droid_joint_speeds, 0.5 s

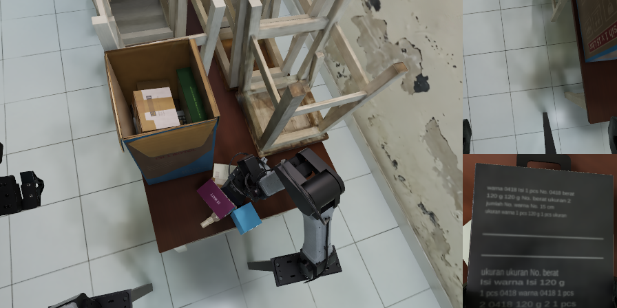R joints 21 124 41 14 3 70, 321 -197 77, 34 8 -94, -71 -63 -32, 92. L joints 13 77 98 -84 5 11, 274 353 504, 46 1 -89, 1 -100 0, 98. Camera 61 13 1082, 35 -17 -92, -19 -97 11

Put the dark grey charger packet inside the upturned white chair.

[-0.05, -0.16, 0.13, -0.28, -0.02, -0.04, 0.11, 0.00, 0.00, 0.00, 0.00, 0.00, 0.00, 0.00]
